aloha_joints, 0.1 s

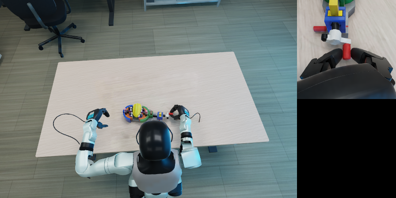R joints -29 -8 -11 22 -45 11 14, 338 -128 38, 11 71 -69, 99 -16 0, 14, tips -10 72 124, -9 93 122, -47 42 56. L joints 3 77 16 -12 -8 16 -22, 261 272 174, -3 -49 -87, 100 -7 0, 47, tips 13 52 127, 14 108 132, 46 40 54. Camera -112 27 1105, 47 -1 -88, -5 -100 -2
[0.049, 1.348, 0.271, -0.205, -0.140, 0.281, -0.386, 0.50, 0.013, 0.052, 0.127, 0.014, 0.108, 0.132, 0.046, 0.040, 0.054, -0.498, -0.135, -0.199, 0.390, -0.782, 0.200, 0.244, 0.14, -0.010, 0.072, 0.124, -0.009, 0.093, 0.122, -0.047, 0.042, 0.056]

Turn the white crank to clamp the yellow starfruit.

[0.049, 1.349, 0.271, -0.205, -0.140, 0.281, -0.386, 0.56, 0.013, 0.052, 0.127, 0.014, 0.107, 0.132, 0.046, 0.040, 0.054, -0.484, -0.126, -0.207, 0.424, -0.765, 0.168, 0.216, 0.00, -0.010, 0.072, 0.124, -0.009, 0.094, 0.123, -0.047, 0.042, 0.055]
